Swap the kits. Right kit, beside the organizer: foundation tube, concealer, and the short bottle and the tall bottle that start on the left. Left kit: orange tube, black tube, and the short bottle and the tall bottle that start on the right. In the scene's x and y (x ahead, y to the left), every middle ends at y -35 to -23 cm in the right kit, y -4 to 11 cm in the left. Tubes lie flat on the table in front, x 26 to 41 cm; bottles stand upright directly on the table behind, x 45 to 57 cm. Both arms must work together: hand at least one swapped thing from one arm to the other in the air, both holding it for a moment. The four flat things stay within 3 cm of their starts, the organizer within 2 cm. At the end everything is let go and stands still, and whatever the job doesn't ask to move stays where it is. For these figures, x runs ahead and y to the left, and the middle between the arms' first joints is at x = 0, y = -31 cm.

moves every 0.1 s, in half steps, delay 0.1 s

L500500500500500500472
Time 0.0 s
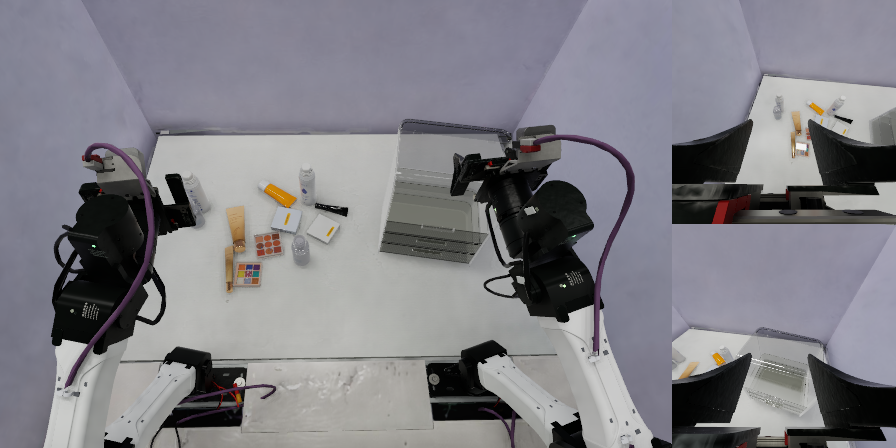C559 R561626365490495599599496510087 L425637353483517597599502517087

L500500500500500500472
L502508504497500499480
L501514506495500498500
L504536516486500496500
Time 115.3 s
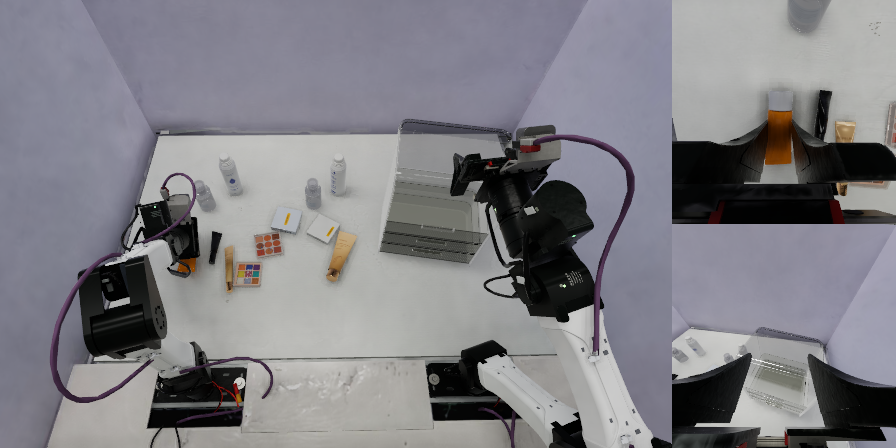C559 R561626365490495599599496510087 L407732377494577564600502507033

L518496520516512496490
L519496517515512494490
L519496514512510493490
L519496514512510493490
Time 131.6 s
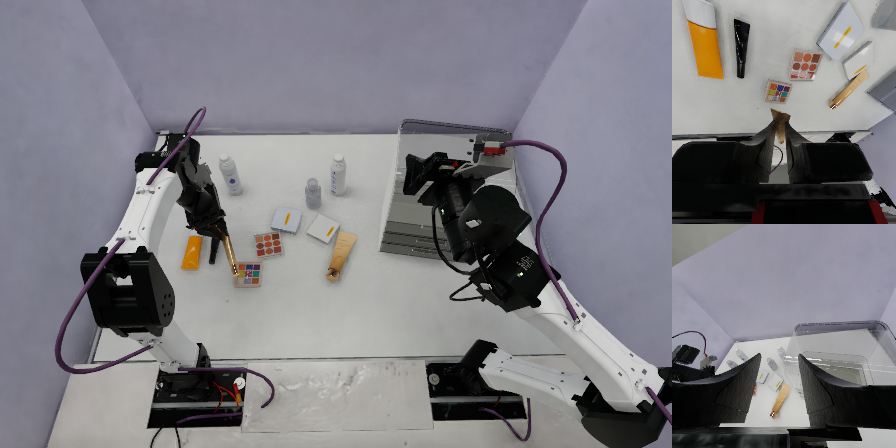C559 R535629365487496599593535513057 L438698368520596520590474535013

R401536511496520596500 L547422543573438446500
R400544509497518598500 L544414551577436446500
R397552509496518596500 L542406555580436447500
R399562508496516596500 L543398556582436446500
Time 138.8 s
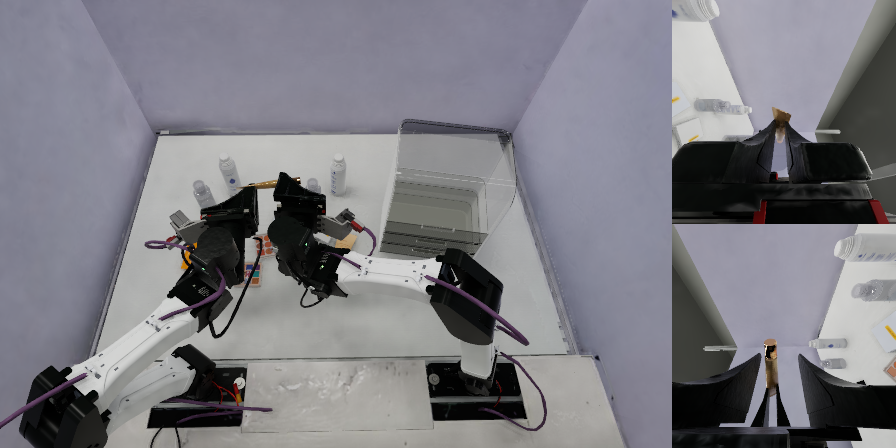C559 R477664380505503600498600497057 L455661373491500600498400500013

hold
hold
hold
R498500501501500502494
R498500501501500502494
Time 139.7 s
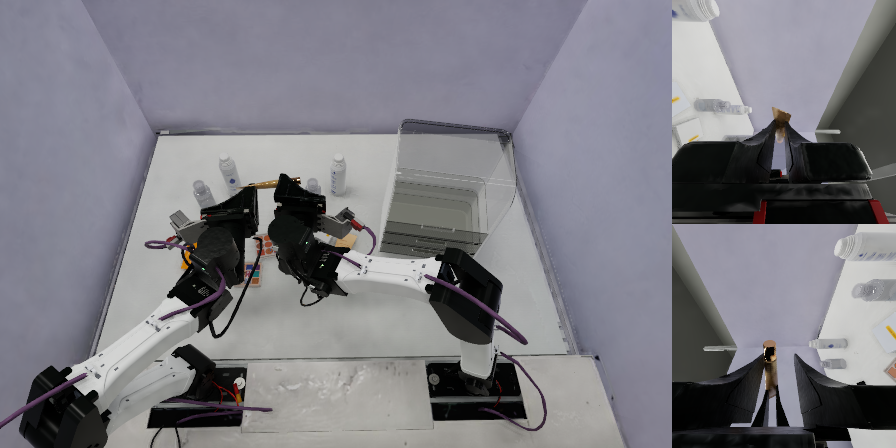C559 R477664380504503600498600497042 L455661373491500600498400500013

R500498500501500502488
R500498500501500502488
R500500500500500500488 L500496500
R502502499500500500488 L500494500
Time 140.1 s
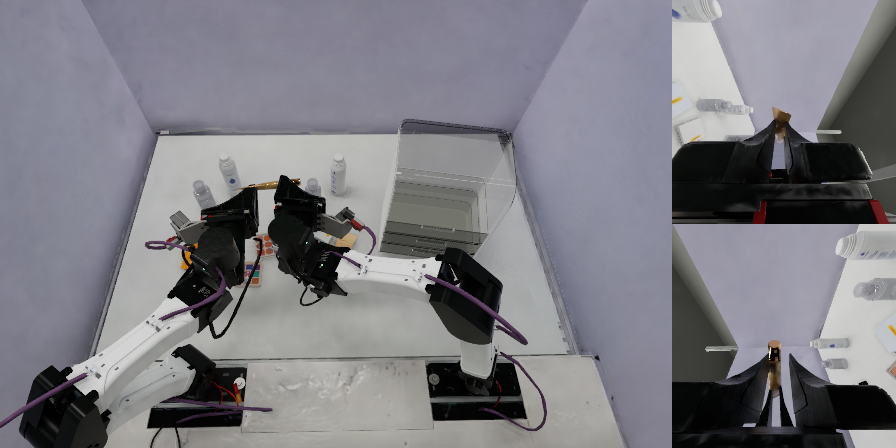C559 R477663380504503600497600497026 L455662373491501600499400501013

R502502499499500498488 L500492500
R502506499499500498490 L500492500
R502506499499500498491 L500490500
R502506499499500498492 L500490500
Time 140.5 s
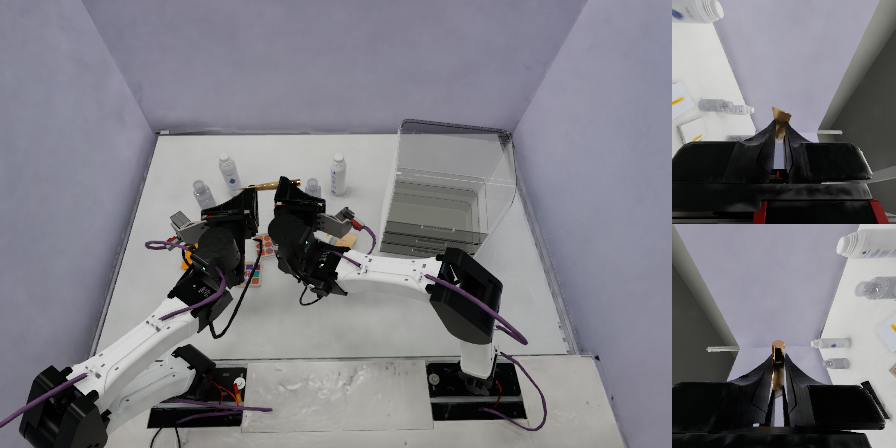C559 R476663380504503600496600498016 L455662373490501600499400501013

R502506499499500498495 L500490500
R502506499499500498495 L500490500
R502506499499500498504 L500490500
R502506499 L500490500
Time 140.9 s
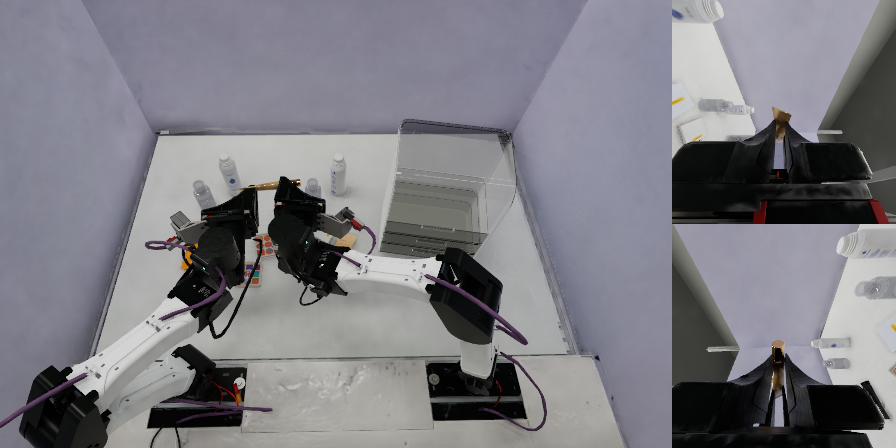C559 R476663380504503600496600498015 L455662373490501600499400501013

R502506499 L500490500
R502506499 L500490500
R502504499 L500490500
R502506499 L500490500
R502506499 L500490500
R502506499 L500492500
R502504499 L502492499
R502504499 L500492500
R502506499 L500492500
R502504499 L500492500
R502506499 L502492499
R502506499 L500492500
R502506499 L500492500
R502506499 L500492500
R502504499 L500492500
R502506499 L500492500
R502506499 L500492500
R502506499 L500492500
R502504499 L500492500
R502504499 L500492500
R502506499 L500492500
R502506499 L500492500
R502504499 L500492500
R502504499 L500492500
R502504499 L500492500
R502504499 L500492500
R502506499 L500492500
R502504499 L500492500
R502504499 L500492500
R502504499 L500492500
R502506499 L500494500
R502506499 L500492500
R502506499 L500492500
R502504499 L500492500502500499540
R502504499 L500492500502500499540
L500496500500500500539
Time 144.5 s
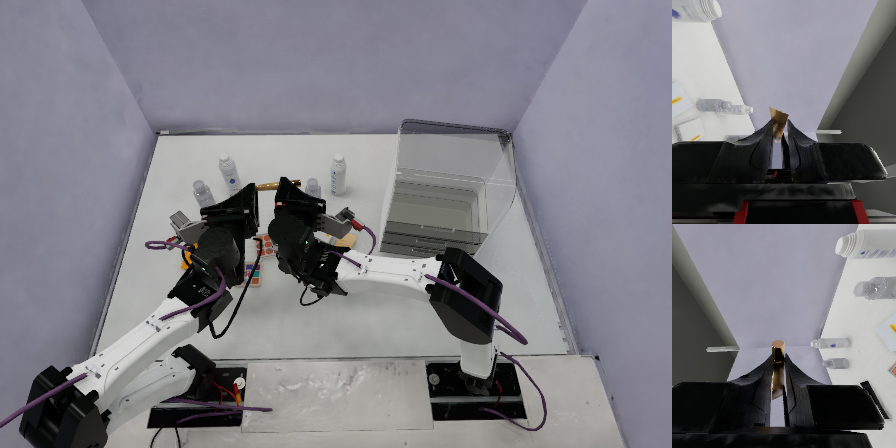C559 R477664380504503600496600497015 L455661373491500600498400500036

R499492498 L501510502495500503511
R499492498 L501512502495500503506
R499492498 L501516502494500506500
R497492499 L499516503494498506500
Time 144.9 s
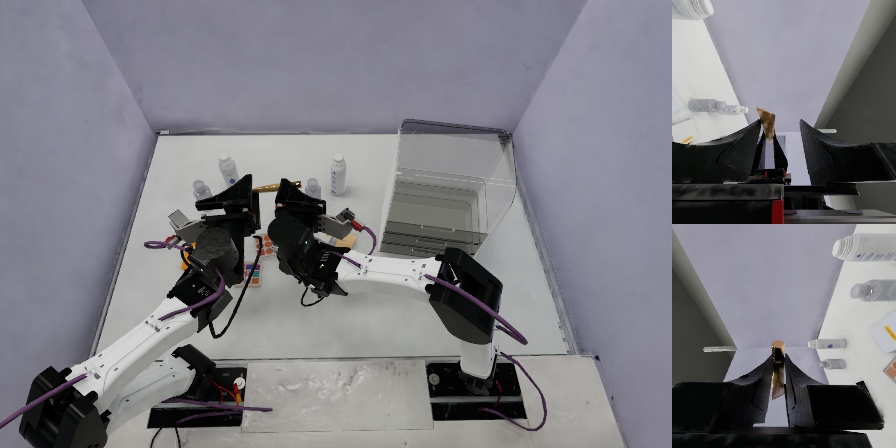C559 R477665380504504600498600497015 L455659373491498600497400498060

R497492499 L499516503494498506500
R499492498 L501516502494500506500
R497492499 L501516502494500506500
R499492498 L501516502494500506500
R500492500 L500516500494500506500
R505492502 L500516496493500504500
R510492506 L497516490494500506500
R522500515498496496500 L494516473494500506500
R532506526495494491500 L492520456492500507500
R524526530486484478500 L484526438491500512500
R505524529481476474500 L475554429481500524500
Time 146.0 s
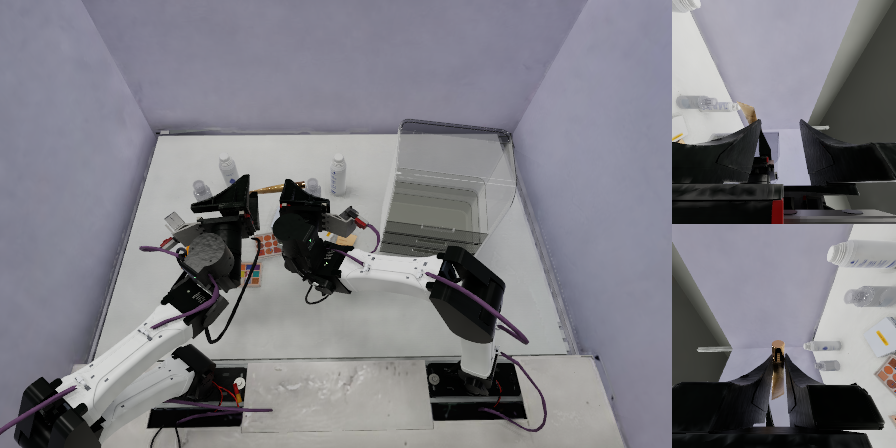C559 R479667382504505600500600495015 L455655369492494600494400494060

R483530523473464467500 L468592447468508554500
R469538519466456459500 L466620467458514581500
R462544514460448453500 L470638491451522605500
R458546512459446450500 L480644504444530618500
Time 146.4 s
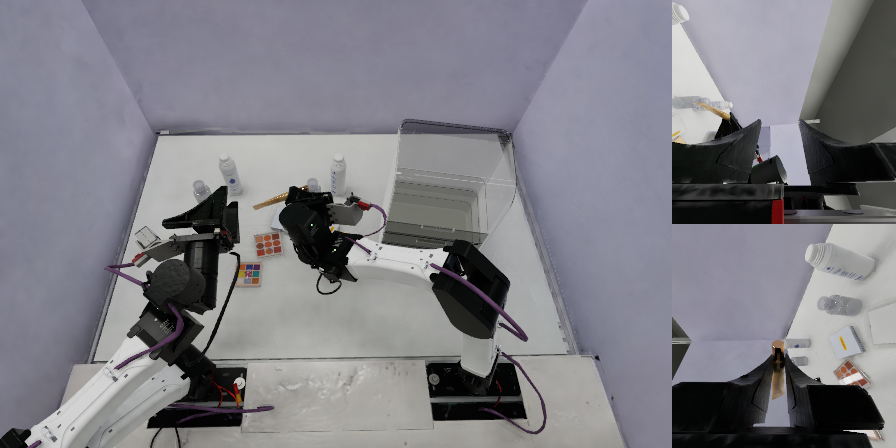C559 R479681388492524597525595479015 L447648357494487599499401487060

R463566502456442445500 L490634503443540620500
R469590494452440438500 L493616495446548617500
R481608483450440434500 L494614489444552613500
R493606474450440434500 L491618489443554612500
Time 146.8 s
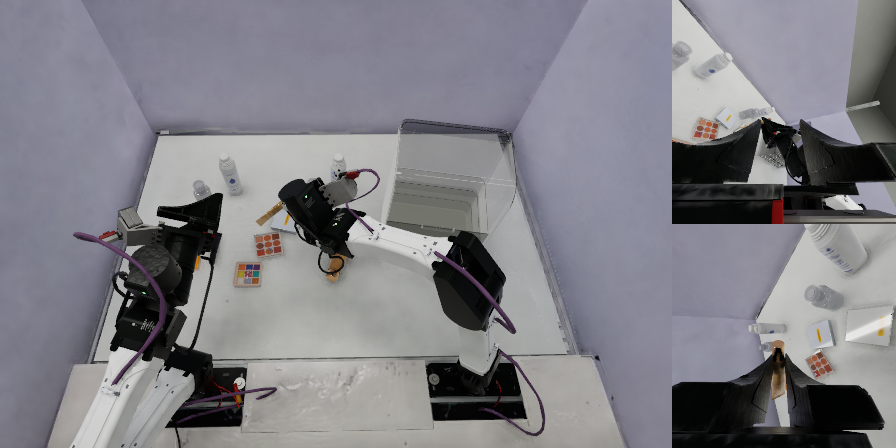C559 R474691390478549585555578469015 L441654359503502600546411500060

R506598465451440436500 L487616484443554607500
R514590458452440438500 L482612480444554606500
R526586451455442438500 L478604476448550600500
R535586447455444440500 L474596473450548596500
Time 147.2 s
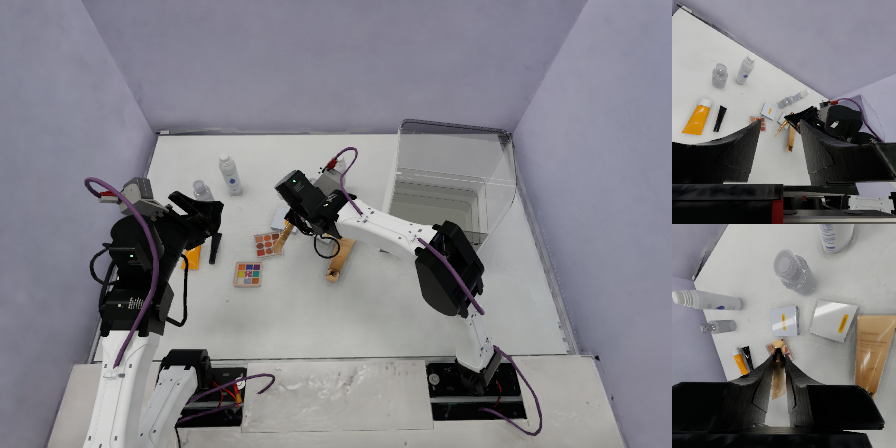C559 R475709385479576562584547472015 L438661361513524596583444502060

R542582445457448444500 L470590471453542585500
R545574445462452448500 L467584470458536578500
R541562454468460458500 L469576469461528562500
R537550464474466466500 L472572470465524552500
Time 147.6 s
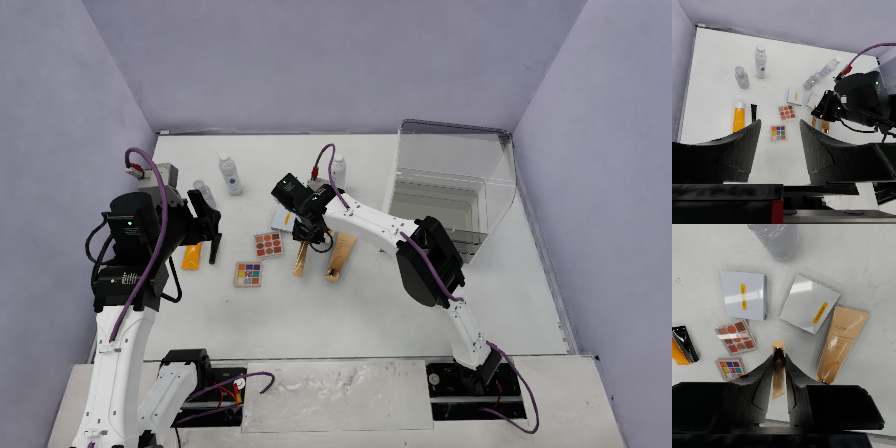C559 R481724376491592539598515487015 L436668361516542589598480492060

R525540479483474477500 L476558470471516539500
R513534491490482485500 L478550473474512528500
R501526502496488493500 L484548475477506520500
R496522509501494497500 L486546475477502513500
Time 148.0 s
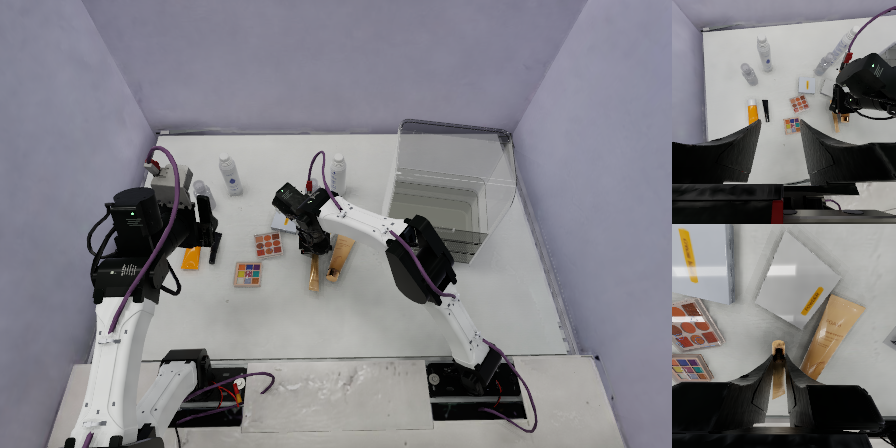C559 R487732370500596527600501498015 L434671360516549586599496484060

R494516510 L487544477478500510500
R492512511 L490542478479500507500
R492510511 L492542477478500505500
R491510512 L493542479478500505500
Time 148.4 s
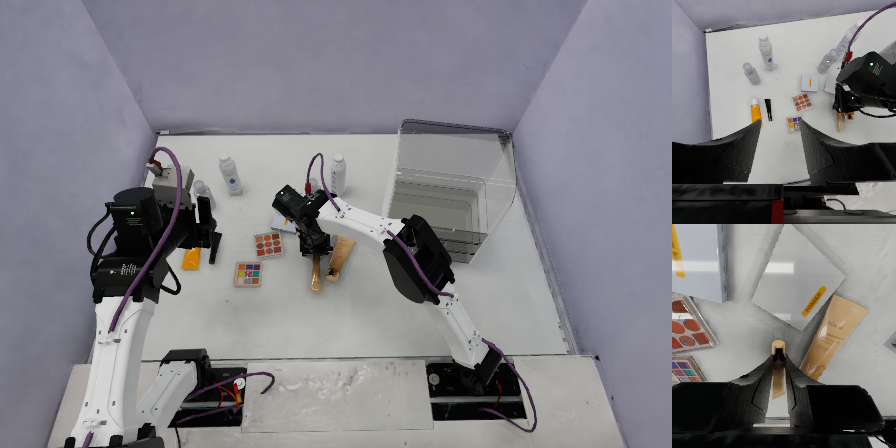C559 R487734369501597526600499500015 L433671360515549586599498484060

R491508512 L493542479478500505500
R492508514 L493540479480500504500
R491508512 L493540479480500504500
R491508512 L493540479480500504500
R491508512 L493540479480500504500
R492508514 L493540479480500504500
R492508514 L493540479480500504500
R492508511 L494538481480500504500
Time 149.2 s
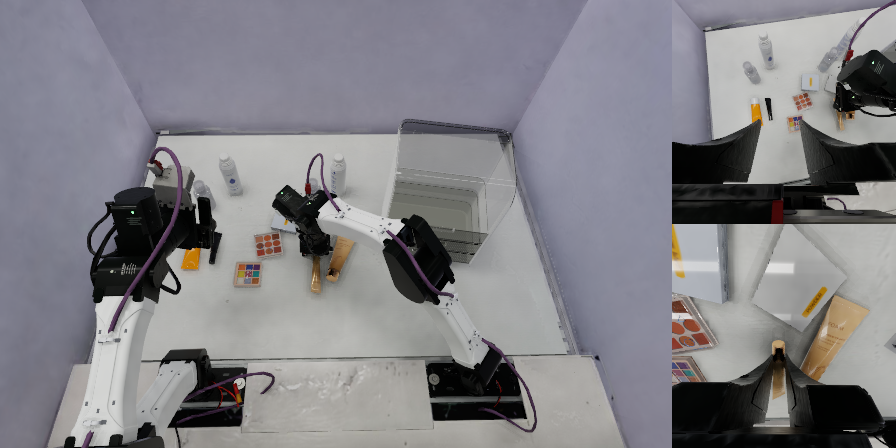C559 R487734369500597526600499500015 L433672359515551585599499484060

R494506510 L495532482483500502500
R494506510 L495522487489498501500
R494506510 L497514490493498499500
R494506510 L495510491
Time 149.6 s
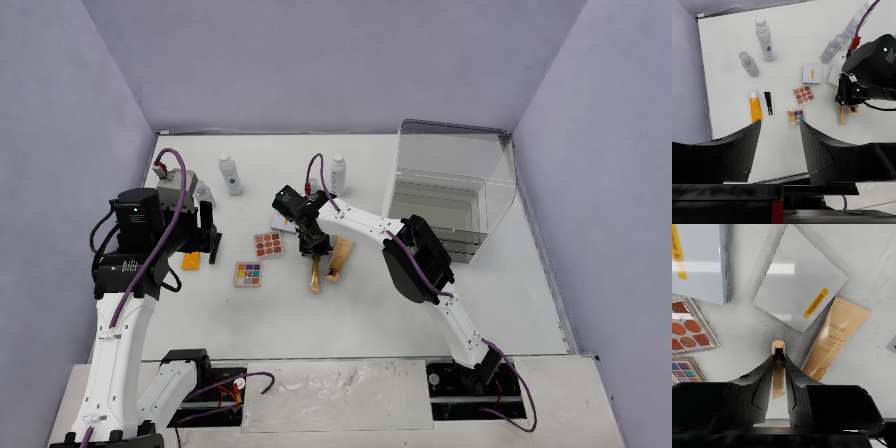C559 R487734370500596526600500501015 L433675358515556582599499483060

R496506509 L498510492
R494504510 L498510492
R494504510 L498510492
R494504510 L498510492
R494504510 L498510492
R494504510 L498510492
R494504510 L498510492
R496502509 L498510492
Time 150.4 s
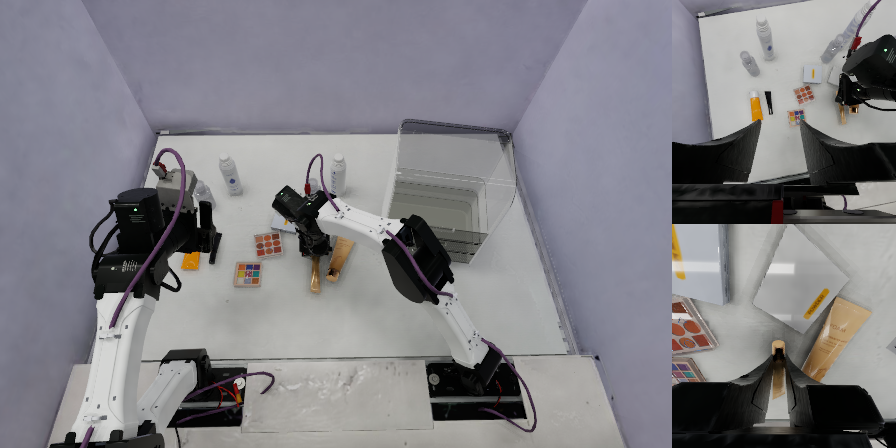C559 R487735370500596526600500501015 L433675358514556582599499484060

R496500509 L498508492
R497496506 L499506494
R497496506 L498504496
R497496506
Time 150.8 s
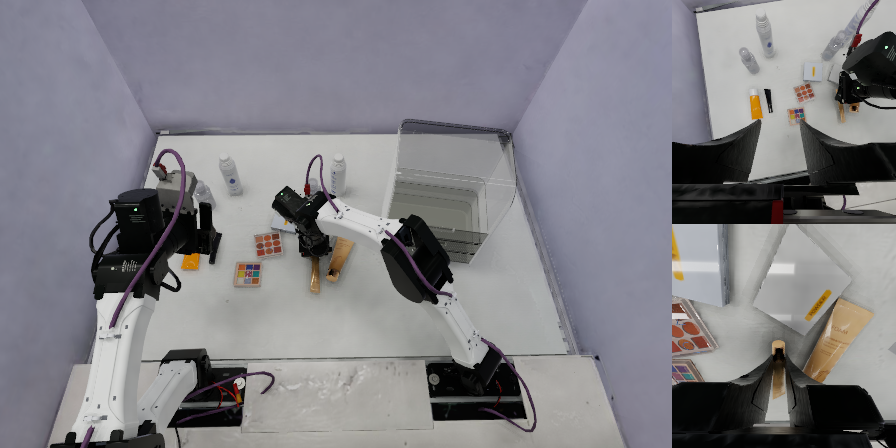C559 R486735370500596526600500501015 L432676357514557581599499484060

R497496506
R497496506
R497496506
R497496506503500501518
R497496506503500501518
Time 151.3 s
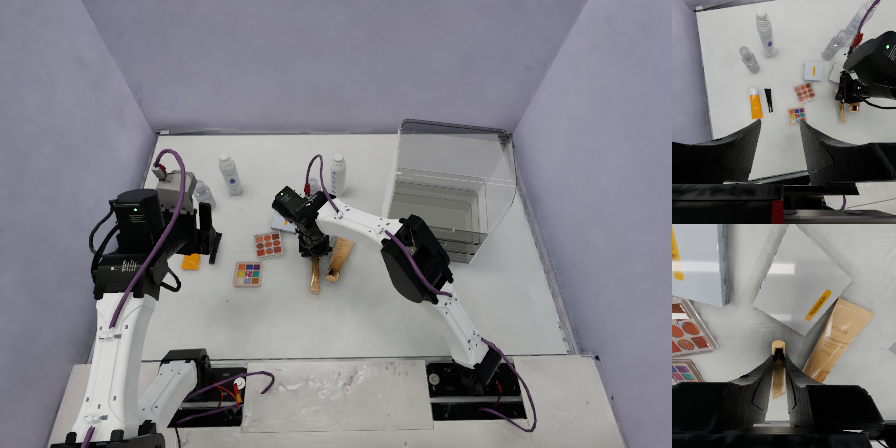C559 R486735370500596526600500501016 L432676357514558581599499484060

R497496506503500501515
R498496505
R498496505
R498496505
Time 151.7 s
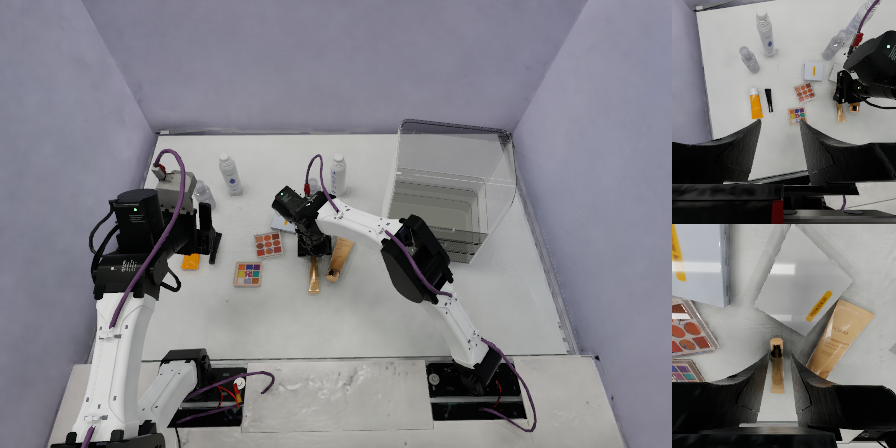C559 R486735370500596527600500501033 L432676357513558581599499484060

R498498505
R498496505
R498496505
R497486506504500503500
R495476507505500504500
R495464507506500506500
R495450507507500505500
R495432503507500505500
R497412499507502505500
R501376490507500505500
R506350483508500507500
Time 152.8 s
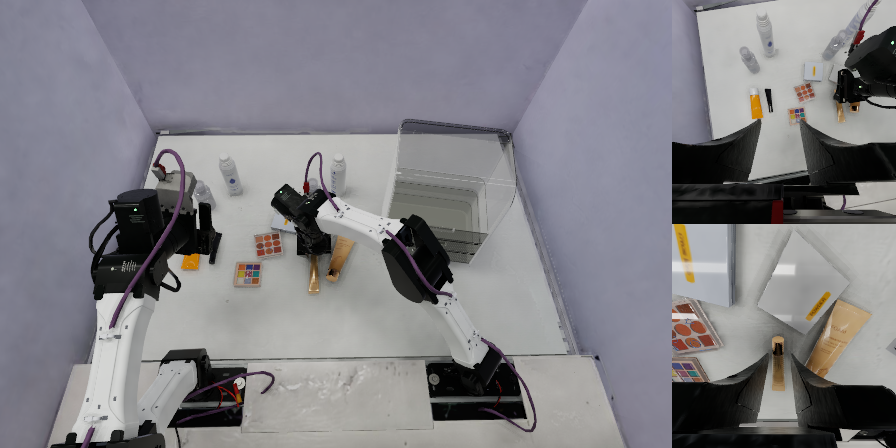C559 R486733370500596527600500501033 L432676357513557581599499484060

R525314470513496507500
R541292462516494509500
R562286450521488509500
R576292442524482507500
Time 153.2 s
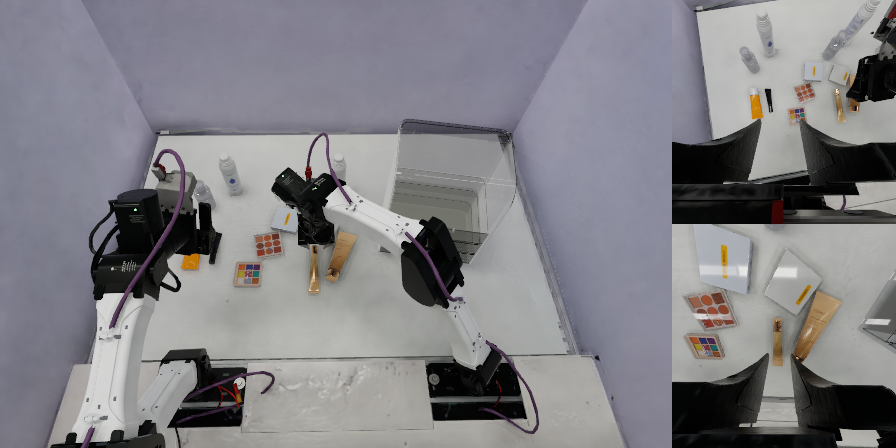C559 R488713368496595530600503502033 L432676357513557581599499484060

R589314437528478505500
R604344431530474500500
R615378427530472497500
R618398428533468498500
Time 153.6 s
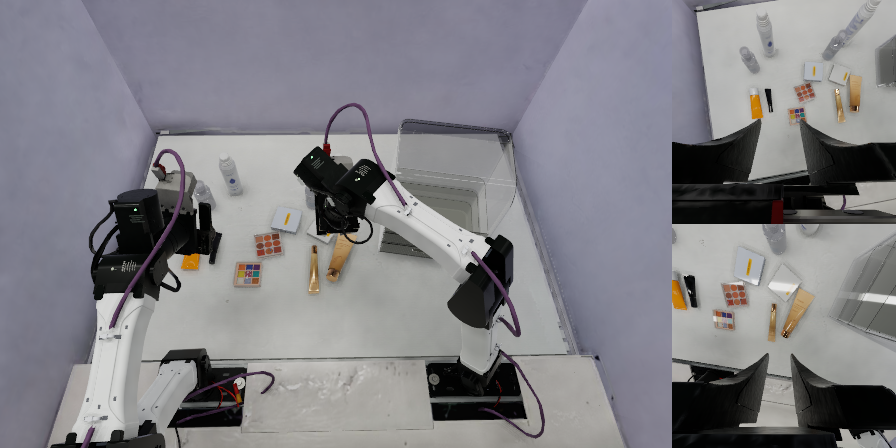C559 R499686360486590542599509513033 L432676357513557581599499484060

R619422430538466502500
R614434437542464506500
R609458445544464510500
R603474450545464512500
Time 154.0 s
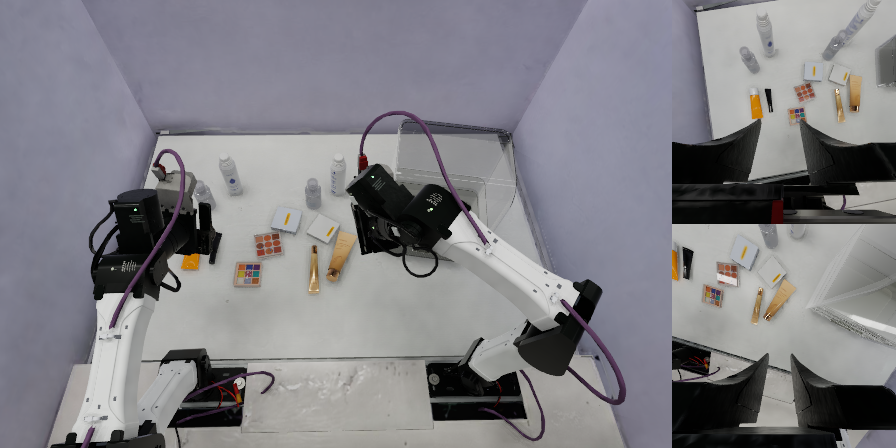C559 R518676347478583551595506530033 L432676357513557581599499484060

R593500458543466513500
R581516460541464512500
R561522466535466513500
R545522470532468512500
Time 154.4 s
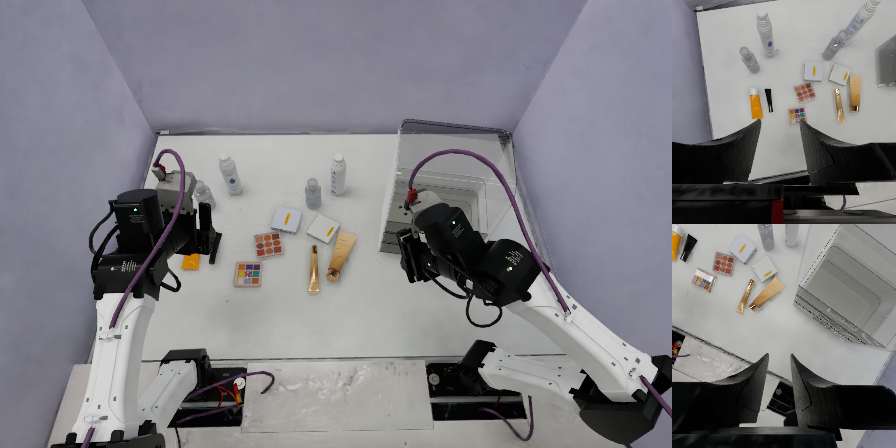C559 R537679337468572561590503544033 L432676357513557581599499484060

R527516478526472511500
R515512482522474511500
R501504490516478509500
R495498496514482508500
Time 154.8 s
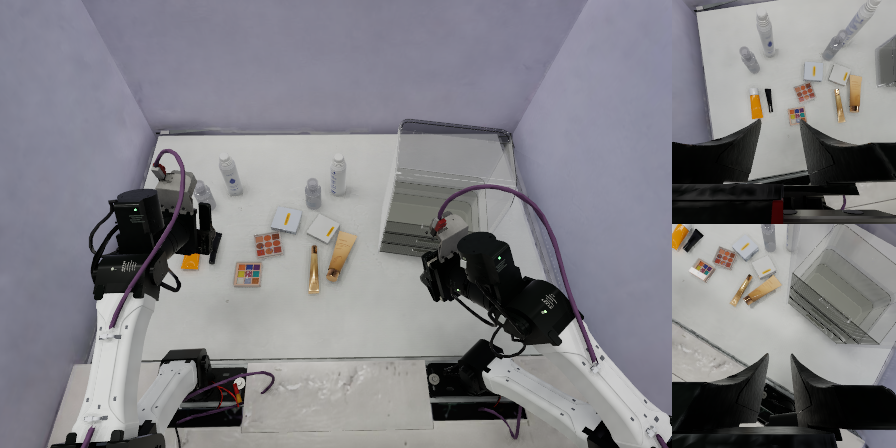C559 R545683333461565566586500551033 L432676357513557581599499484060

R486496499508484507500
R484494500508488507500
R485492502507490508500
R485490502507492508500
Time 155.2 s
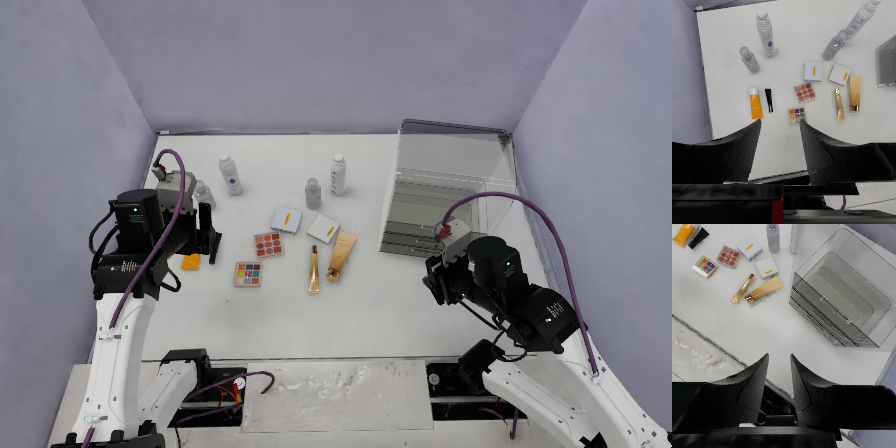C559 R546684332457562566584499555033 L432676357513557581599499484060

R488490502506494506500
R488490502506496506500
R488490502506496506500
R489490504506496506500
R489490504506496506500
R489490504506496506500
R489490504506496506500
R490490503506496506500
R490490503506496506500
R489490504504496507500
R488490502505496509500
R488490502505496509500
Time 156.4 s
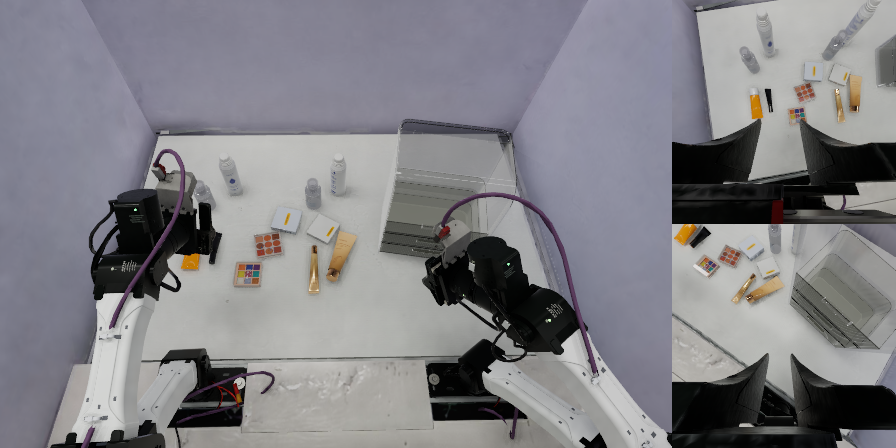C559 R546684332457562565583499556033 L432676357513557581599499484060

R488490502506496506500
R488490502506496506500
R488490502506496506500
R490490503504498507500
R490490503504498507500
R490490503504498507500
R490492503504498507500
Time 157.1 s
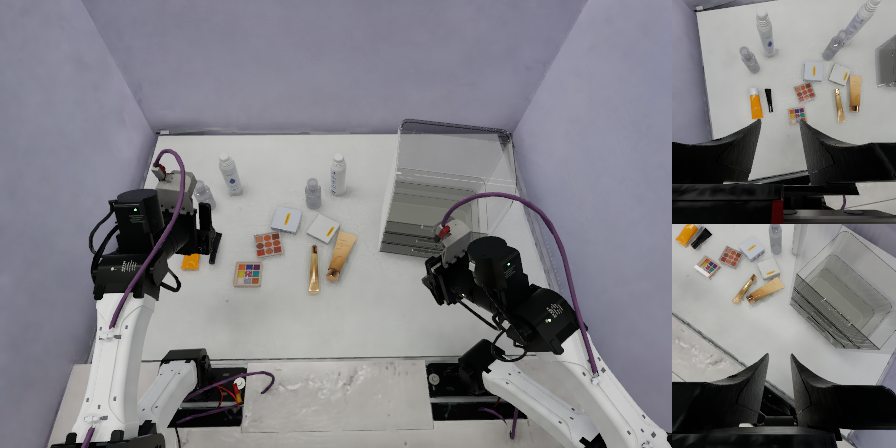C559 R546684332456562565583499556033 L432676357513557581599499484060

R492492502504498507500
R492492502504498507500
R491494500503498505500
R491494500503496505500
R491494500503498505500
R492494502503498505500
R491494500503498505500
R492494502503498505500
R492494502503498505500
R492494502503498505500
R492494502503498505500
R492494502503498505500
R494496501503498505500
R495496498
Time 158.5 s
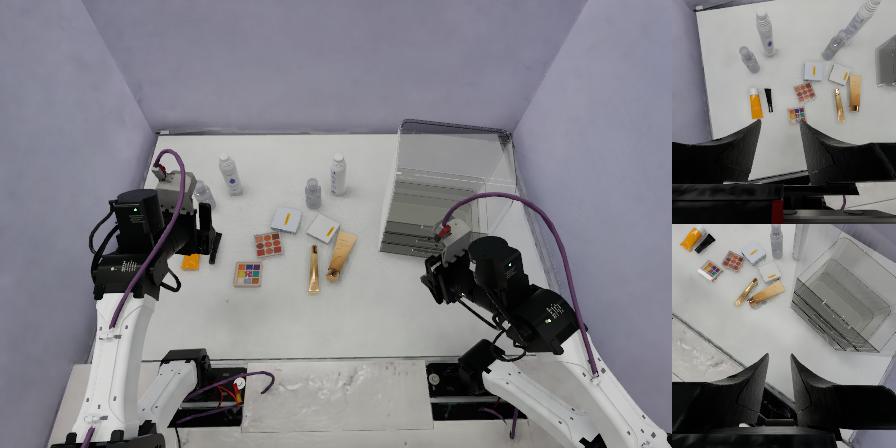C559 R545683333455560566582499557033 L432676357514558581599499484060

done
